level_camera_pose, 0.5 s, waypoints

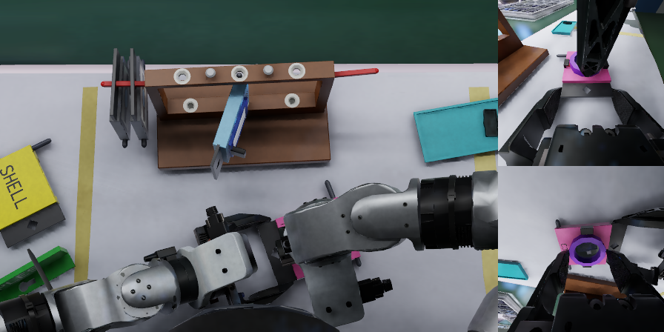R 66 814 99, 3 100 8, -96 5 -26, 52. L 22 838 87, 84 45 29, 33 0 -94, 72. Camera 847, -1 98 22, 100 1 0
R516703275503600508404505474052 L506709272584545529533500406072

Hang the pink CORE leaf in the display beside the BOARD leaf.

R516704275501600507402502479063 L506709271584545530534499406082
